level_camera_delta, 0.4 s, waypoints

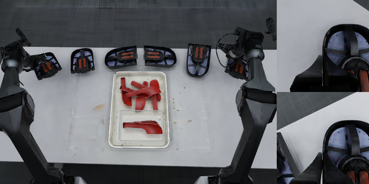R 417 771 553, 10 94 33, 90 6 -44, 2. L -506 776 507, -21 93 31, 85 2 53, 2. Camera 856, -1 90 43, 100 2 0

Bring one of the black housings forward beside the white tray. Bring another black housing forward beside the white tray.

R519504404491560503498 L515501375500443497498
